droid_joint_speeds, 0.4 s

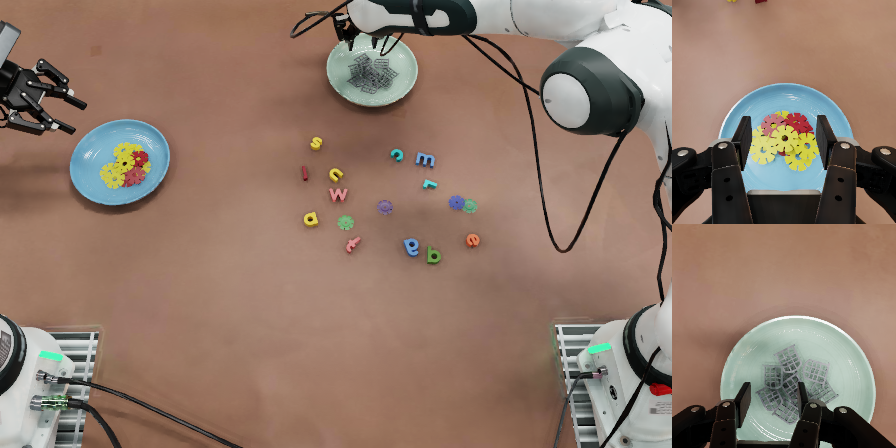R joints 29 54 8 -68 -8 129 29, 660 -80 88, 11 8 -99, 16 -99 -6, 48. L joints 66 20 -52 -135 -35 117 139, 429 456 163, -17 -77 -62, -98 22 0, 53. Camera -214 -5 1083, 42 -1 -91, -2 -100 0

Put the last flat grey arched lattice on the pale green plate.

[-0.13, -0.45, 0.02, -0.56, 0.03, 0.10, -0.07, 0.45, 0.00, 0.00, 0.00, 0.00, 0.00, 0.00, 0.00, 0.40]
